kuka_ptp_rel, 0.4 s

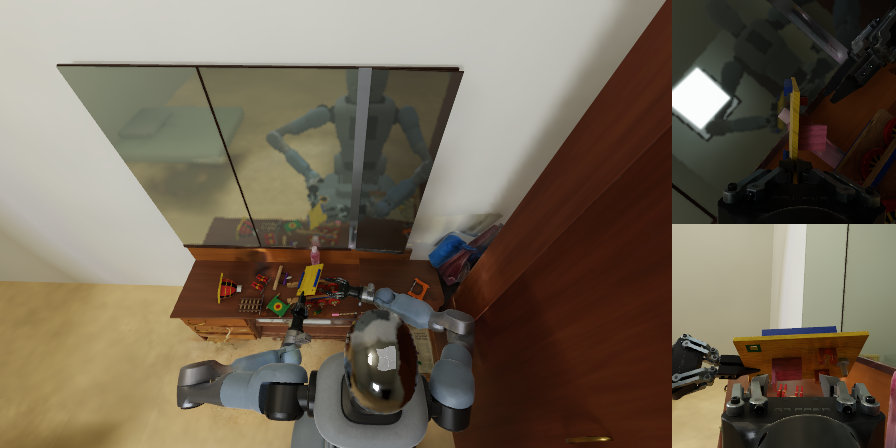R joints -8 63 -60 69 59 31 -28, 502 158 175, 19 98 2, 98 -19 5, 57. L joints 48 -26 42 -110 -8 8 -62, 464 252 165, 100 -7 -2, -6 -63 -78, 6. Camera -124 76 1340, 66 2 -75, 3 -100 0

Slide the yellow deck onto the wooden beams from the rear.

R: PTP_REL {A1 -1.83, A2 0.72, A3 1.73, A4 0.07, A5 -4.78, A6 0.73, A7 2.66}
R: GRIP(57.9)
L: PTP_REL {A1 0.04, A2 0.02, A3 -0.07, A4 -0.04, A5 -0.05, A6 -0.04, A7 0.08}
L: GRIP(0.0)
